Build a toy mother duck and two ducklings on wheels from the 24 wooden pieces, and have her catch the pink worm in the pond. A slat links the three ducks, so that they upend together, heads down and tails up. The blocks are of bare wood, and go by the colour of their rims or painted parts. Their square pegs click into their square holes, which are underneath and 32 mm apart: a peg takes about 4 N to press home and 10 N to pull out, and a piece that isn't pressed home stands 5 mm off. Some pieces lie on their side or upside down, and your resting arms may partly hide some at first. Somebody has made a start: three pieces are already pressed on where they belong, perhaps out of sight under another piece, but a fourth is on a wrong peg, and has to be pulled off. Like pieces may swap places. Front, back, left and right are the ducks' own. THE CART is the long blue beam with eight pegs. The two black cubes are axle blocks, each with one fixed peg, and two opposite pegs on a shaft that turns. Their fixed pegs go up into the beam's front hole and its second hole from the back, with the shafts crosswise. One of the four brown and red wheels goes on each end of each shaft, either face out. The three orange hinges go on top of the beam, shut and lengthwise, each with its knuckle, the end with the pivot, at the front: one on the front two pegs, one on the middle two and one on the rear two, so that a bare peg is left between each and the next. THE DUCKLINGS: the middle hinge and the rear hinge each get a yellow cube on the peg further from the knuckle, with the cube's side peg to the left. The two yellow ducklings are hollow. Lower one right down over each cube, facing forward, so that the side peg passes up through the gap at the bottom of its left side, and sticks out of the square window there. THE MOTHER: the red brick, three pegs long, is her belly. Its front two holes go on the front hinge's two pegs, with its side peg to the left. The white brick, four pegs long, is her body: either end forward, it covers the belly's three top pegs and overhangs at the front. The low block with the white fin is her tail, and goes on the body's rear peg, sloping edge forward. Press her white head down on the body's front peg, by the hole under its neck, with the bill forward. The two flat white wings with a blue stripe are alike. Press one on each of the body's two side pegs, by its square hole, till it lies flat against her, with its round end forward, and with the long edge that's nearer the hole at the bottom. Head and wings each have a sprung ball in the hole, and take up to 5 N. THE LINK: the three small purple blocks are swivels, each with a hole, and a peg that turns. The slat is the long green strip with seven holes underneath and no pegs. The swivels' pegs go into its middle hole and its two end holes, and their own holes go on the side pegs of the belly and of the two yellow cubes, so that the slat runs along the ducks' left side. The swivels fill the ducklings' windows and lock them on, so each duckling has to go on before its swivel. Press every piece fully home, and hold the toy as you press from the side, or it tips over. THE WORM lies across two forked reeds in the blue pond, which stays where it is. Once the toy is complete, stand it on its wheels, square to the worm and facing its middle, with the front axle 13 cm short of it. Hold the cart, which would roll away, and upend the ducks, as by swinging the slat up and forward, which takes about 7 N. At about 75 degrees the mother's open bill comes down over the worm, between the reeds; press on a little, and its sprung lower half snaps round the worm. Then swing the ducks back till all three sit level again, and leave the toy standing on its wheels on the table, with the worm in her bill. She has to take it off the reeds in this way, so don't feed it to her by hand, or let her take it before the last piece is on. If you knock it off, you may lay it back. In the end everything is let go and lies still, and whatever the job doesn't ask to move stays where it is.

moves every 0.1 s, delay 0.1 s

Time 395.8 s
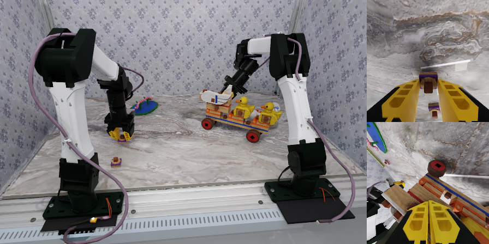C530 R536601461439576478579555474000 L442624429499600505599501487030

L554475534545518501490
L560473541549515497490
L567466549553513493490
L577456554554511487490
L583447555554510483490
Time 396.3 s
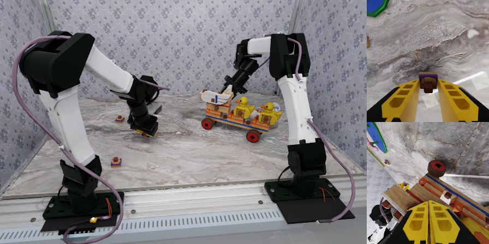C530 R536601461439576478579555474000 L466621435507588547591513462030

L588444552552508478490
L590449545548507475490
L591455532545506472490
L591453523544505469490
L585450508543505465490
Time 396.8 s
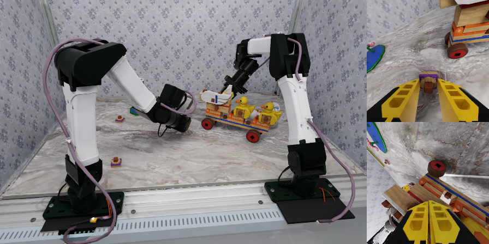C530 R536601461439576478579555474000 L500616446533553578587515452030

L579443499541504461490
L561436505536502463490
L546435512529500466490
L524439514522497474490
L509450511516496481490
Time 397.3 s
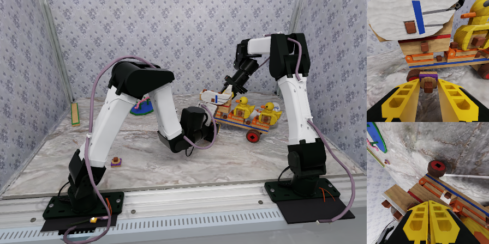C530 R536601461439576478579555474000 L527614444552516584585507447030

L501463506511497487490
L499472505508497490490
L500476504507498492490
L500478504506498492490
L500480503506498493490
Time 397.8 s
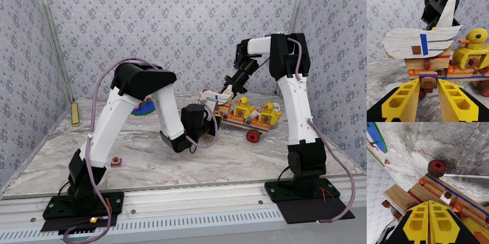C530 R536601461439576478579555474000 L528607446551505586586503449030

L500485502504499495490
L500491501503500497490
L500496501
hold
hold
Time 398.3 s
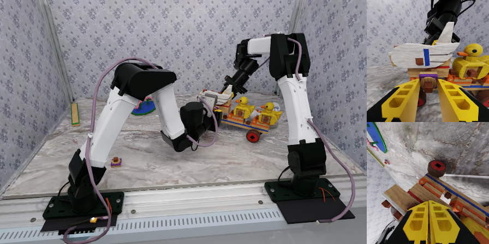C530 R536601461439576478579555474000 L528602447550498587587500450030

L501502499
L501502499
L501502499
L501502500
L501502500
L501502499
L501502500
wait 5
R501500500 L500501502
R501500501 L500501505
L500502505
L500503504
L498504503
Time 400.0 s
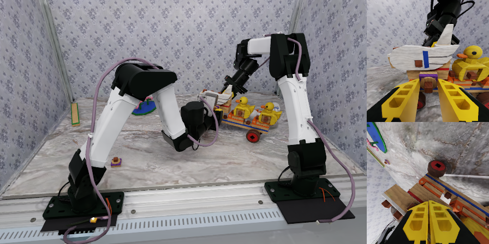C530 R536601461439576478579555474000 L529602447550497587587500450030

L498503503
L498503503
L498503503
L498502502
L499502501
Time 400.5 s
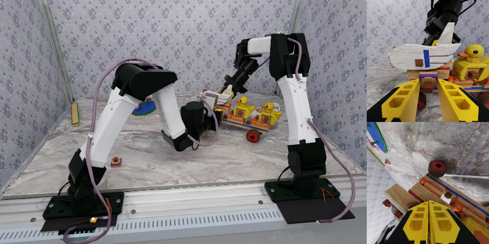C530 R536600461439576478579556475000 L529602448550498587587500450030

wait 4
L501499500
L502499500500499499490
hold
hold
hold
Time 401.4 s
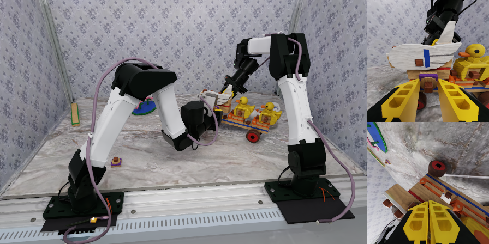C530 R536600461439576478579556475000 L529602448550498587587500450030

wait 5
L499500501
L499500502
L500500504
L501500505
L502500504
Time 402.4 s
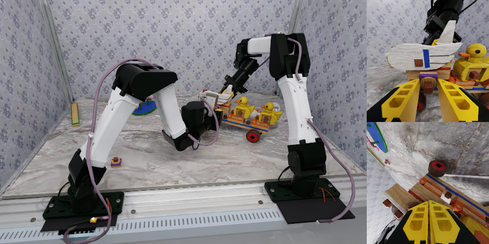C530 R537600461439576478579555475000 L530603449550498587587500450030

L502499502
L500499501
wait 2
R498499496499500500500 L500498503
R497498493497500501500 L501497505
R496498490495500501500 L501497507500500499490
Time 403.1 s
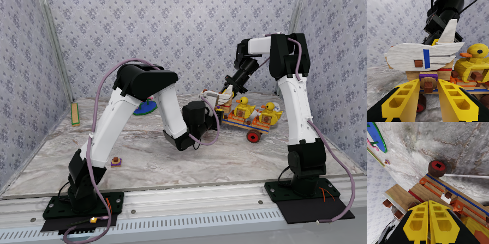C530 R537600461439576477579555474000 L530603449549498587587500451030

R495498490495500501500 L500497506
R494497487494500501500 L499496507
R493496485493499501500 L499495508500499498490
R492496482491499502500 L499494510
R491495480490499502500 L499494510
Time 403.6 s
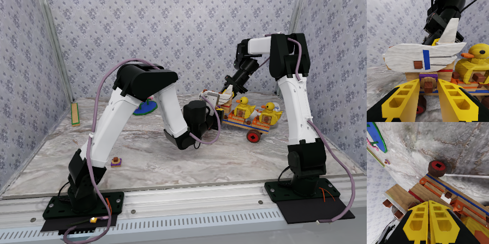C530 R537600461439576477579555474000 L531603450549499587587500451030

R491495480490499502500 L499494509
R492495480490499502500 L498494508
R492496481491499502500 L497494507
R492495481491499502500 L497494507
R492496481491499502500 L497494507
R492496481491499502500 L497494507
R492496481491499502500 L497494507
R492496481491499501500 L497494507
R496498491495500501500 L499497504500499499490
R500500500500500500500 L500500500500500500490
L500500500500500500530
L500500500500500500530
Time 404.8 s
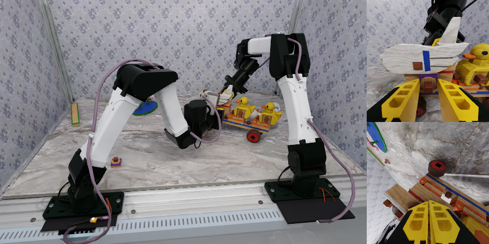C530 R537600461439576477579555474000 L531603451549499587587500451032

L500500500500500500525
R500501502
R501502504 L499502499
R502502504 L499502499
R502502504 L494498488
R501502504 L488494477
R501502504 L483470470
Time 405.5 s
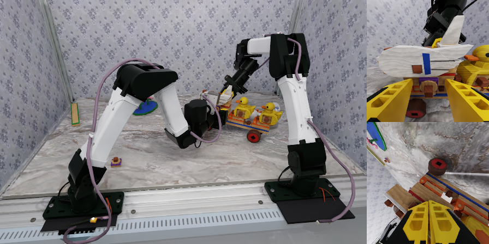C530 R536600459439575475579555473000 L531604450549500587587501451059

R502502504 L482436468
R501502504 L481405469504500495500
R501502504 L476400469503500496500
R501502503 L455440477493498506500
R501502503 L440480484483496517500
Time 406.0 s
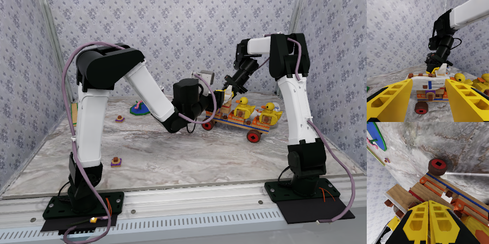C530 R536600460439575475579555473000 L524579442549495587587498451059

R501501502 L430528493472494525500
L424560501466492528500
L426584496460493528500
L429594488457494526500
L429588476456493520500
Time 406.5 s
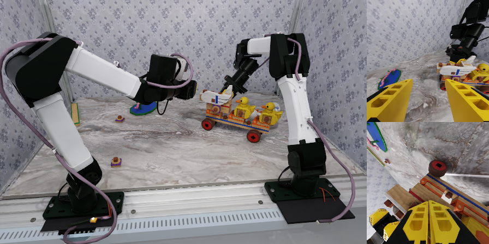C530 R536600460439576477579556474000 L496577443535528589593505462059

L429578468457491515500
L429569457457489511500
L430564449456488508500
L432555438455486505500
L434548430455484503500
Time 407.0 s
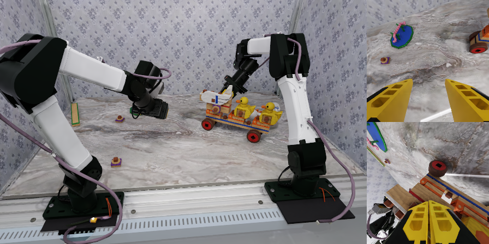C530 R536600461439576477579556474000 L468603437513574566597506476059

L442537420455482501500
L447529414455480499500
L458519413458481498500
L466510416462481497500
L480509430470486497500
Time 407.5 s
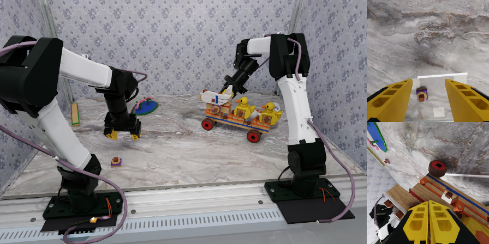C530 R536600461439576477579556474000 L445616414499597523600501501059

L488512444477489497500
L495510459484494497500
L497509468488497498500
L498505474491498499500
L498504477493499499500
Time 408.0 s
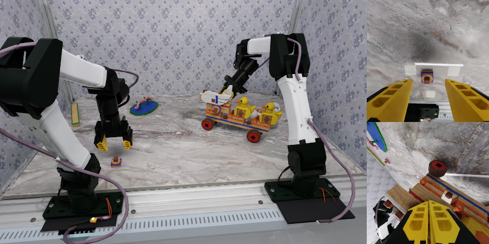C530 R536600460439576477579556474000 L441618404500600506599499512059

L498504477493499500500
L498504477493499500500
L498503480494499500500
L499501487496500500500
L500500493
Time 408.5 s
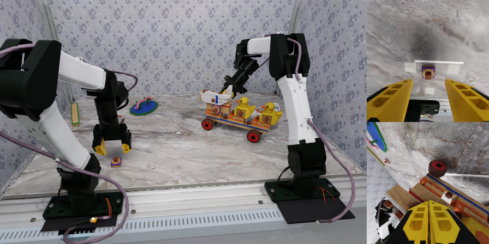C530 R536600460439576477579555474000 L441619400500600502599500513059

L500500497
hold
hold
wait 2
L501507501
L501514502
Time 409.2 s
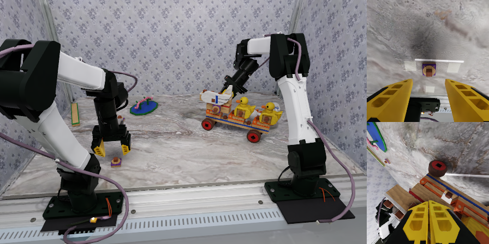C530 R536600460439576477579555474000 L440619398500600499599500513059

L501520503
L502522509
L502520511503501499500
L502516513504501499500
L503510513504501499500
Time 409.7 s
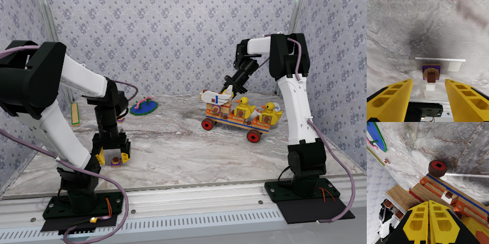C530 R536600460439576477579555474000 L440625395499600496599501513059

L503506512504501499500
L503504510503501499500
L502504508
L502504507
L502504507
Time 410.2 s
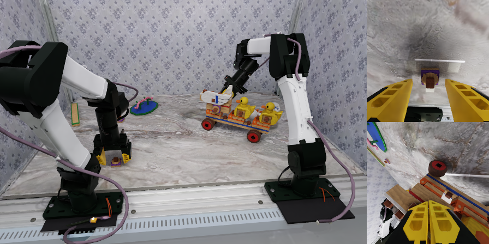C530 R536600460439576477579555474000 L440627397500600499599500513059

L501503506
L501502504
L501501503
L500500501
hold
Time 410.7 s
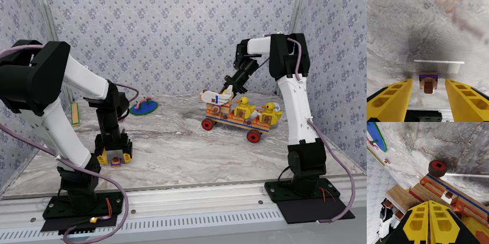C530 R536600460439576477579555474000 L441628398500600500599499513059

hold
L500500499500501501460
L500500499500500501460
L500500499500500500461
L499500500500500500471
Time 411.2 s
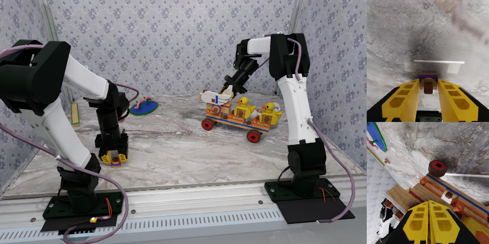C530 R536600460439576477579555474000 L441628398500600500599500512030

L499500500500500500471
L500500499500500500471
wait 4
R507501509502500501500 L501486503501500501490
R513501518503500501500 L503472507503499501490
R530507516504499501500 L515465533515497502490
R545514512505499500500 L529461559527495502490
R554521497504498499500 L542464573536491499490
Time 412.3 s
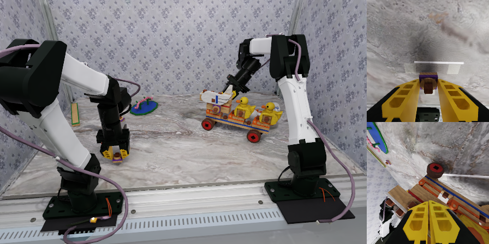C530 R541600463438575478578556474000 L444623402500600505599499510030

R555525485502496498500 L549466581541487496490
R542517479504494498500 L558462581543484489490
R532506481509494499500 L566455581544482484490
R515496484512494499500 L573444574544481476490
R503493489514495499500 L579436567544481470490
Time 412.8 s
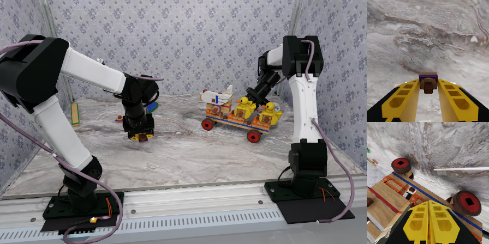C530 R559610452439573470579552467000 L464615421505590543598488513030

R498494500514496499500 L581429555541482464490
R499496508513497499500 L583424546539482459490
R499496509510497499500 L584419534535483454490
R499496509509497500500 L585415525532484449490
R499496509509497500500 L582414514527485444490
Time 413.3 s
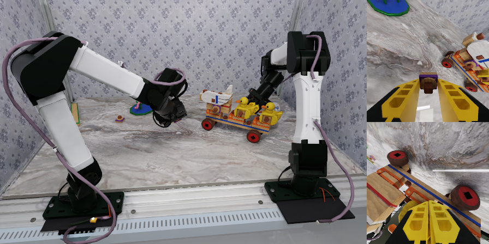C530 R560610449439575473579554471000 L494601432526562574586450512030

R499496508508498499500 L579414506524486441490
R499497507506498499500 L575419497519488438490
R500498505504499500500 L572424491515490437490
R500500503 L570447491511492438490
R501500503 L569467494508493440490
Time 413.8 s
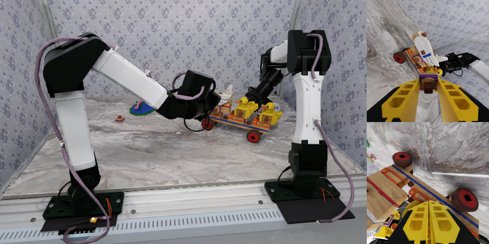C530 R559609451440577477580555477000 L525585427545526585544410504030

L556500507505493453490
L542521517504494465490
L526523522505494474490
L519521523505495478490
L515505526505496480490
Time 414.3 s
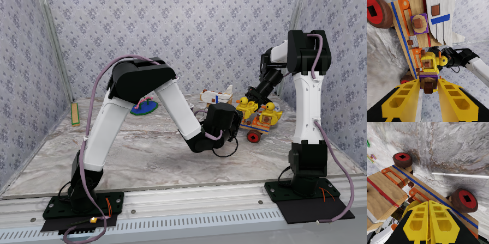C530 R559609451440577477580555477000 L545601426549512586516401504030

L514494530505496482490
L511482524505497484490
L509479515504498486490
L506481507504499488490
L505484506503500489490
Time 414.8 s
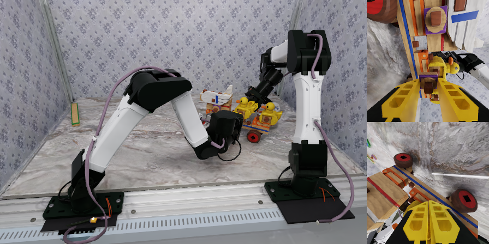C530 R559608451440577477580555478000 L548607434546506589508400502030

L505486506503500490490
L505487505502499491490
L504489505502500492490
L502492504501500495490
L500496503501500497490
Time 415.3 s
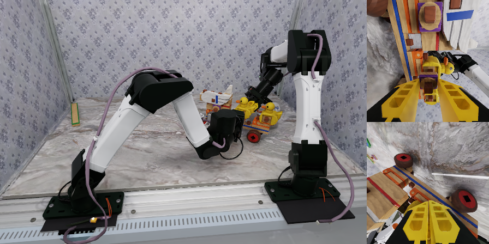C530 R559608451440577478580555478000 L549604435546501589501400500030

hold
hold
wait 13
R498501497 L502501502
R497500494 L503501504
R497500494 L502502503
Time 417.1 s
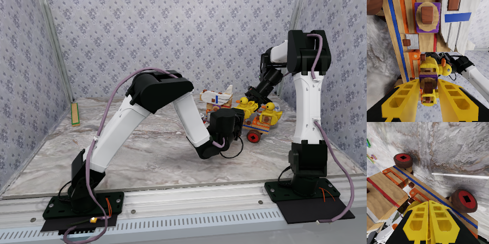C530 R559609451440577477580555478000 L550603435546498589498400499030

R498500495 L500504502
R498500495 L499505502
R498500495 L499505502
R498500495 L498505502
R498500495 L499505502
R498499497 L499504501
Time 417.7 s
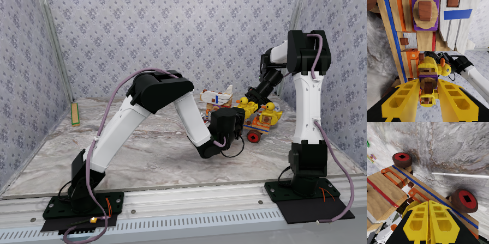C530 R559609450440577476580555477000 L550603436546498589497400499030

R498497500 L499503500
R499496502
R499496502503501499500
R499496502503501499500
R499496502
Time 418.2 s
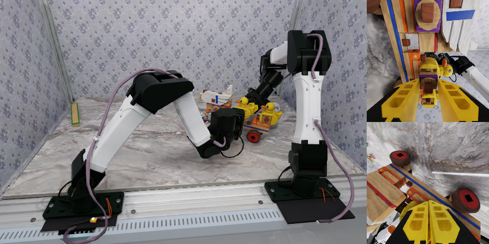C530 R559610449440576476580555476000 L550603436546499589498400500030

R500498502
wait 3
L500501500
L500501501
L502501504
L503500506
L503500506
L504499504
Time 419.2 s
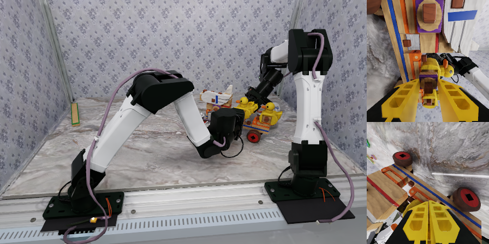C530 R559608450440577478580555476000 L550604437546500589499400500030

L503498503
L503498503
L503498502
L503498503
L503498502
L502498502
R500500498 L501498502
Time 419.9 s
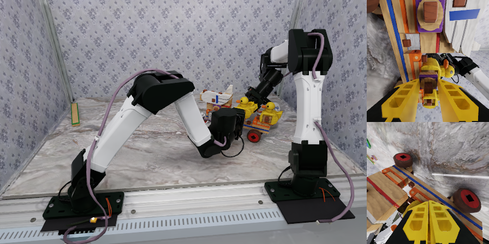C530 R559609451440577479580555477000 L551604437546499589499400500030

R500500497 L501498501
R500500497 L500498501
R500500497 L500498501
R500500497
R500500497 L500498501
R500500497 L500498501
R500500497
R500500497
R500500497
R500500497
R500500497
R500500497
R500500498 L500498501
R500500498
R500500498
R500500498
R500500498 L501496501501500499490
R500500498 L501493501502499498490
R500500498 L502491502502499497490
R500500498 L502490502502499496490
R500500497 L502488501502499496490
R499500496 L501487501502499495490
